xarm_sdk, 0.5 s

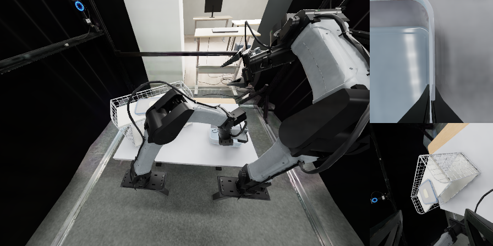R 351 -129 361, 35 77 -53, -23 -48 -84, 78. L 214 -192 36, 3 -35 -93, -99 9 -7, 2. Camera -90 7 570, 63 7 -77, 8 -100 -3
right.set_servo_cartesian([351.2, -128.5, 360.7, -122.3, 0.5, -25.0])
right.set_gripper_position(672)
left.set_servo_cartesian([214.3, -192.2, 36.3, -175.6, -20.4, -96.9])
left.set_gripper_position(19)

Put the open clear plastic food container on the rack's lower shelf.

right.set_gripper_position(683)
left.set_servo_cartesian([204.4, -132.9, 63.4, -171.7, -20.1, -89.3])
left.set_gripper_position(0)
